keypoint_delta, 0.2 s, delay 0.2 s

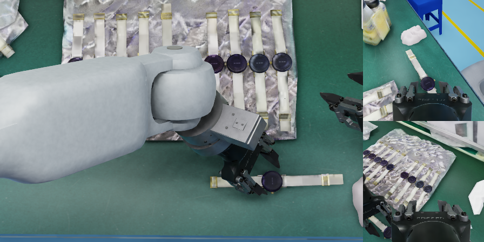R 217 686 210, -32 82 47, 83 0 56, 48. L 139 823 96, 52 81 -27, -45 0 -89, 47. Camera 855, -1 97 23, 100 1 0

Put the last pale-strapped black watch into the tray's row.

R500500500 L506511502492501493501501498
